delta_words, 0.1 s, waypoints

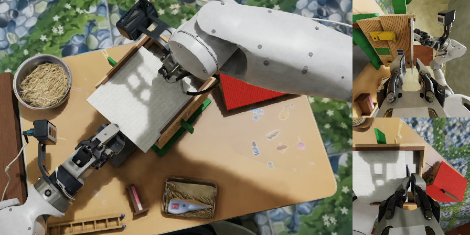R -11 796 314, -25 94 22, 66 0 75, 0. L -116 804 183, 66 0 75, 0 -100 1, 26. Camera 949, 0 97 25, 100 0 0

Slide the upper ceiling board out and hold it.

R right 1 tipaway 0 L right 6 up 2 away 10 tipaway 1 tipleft 1 close 1
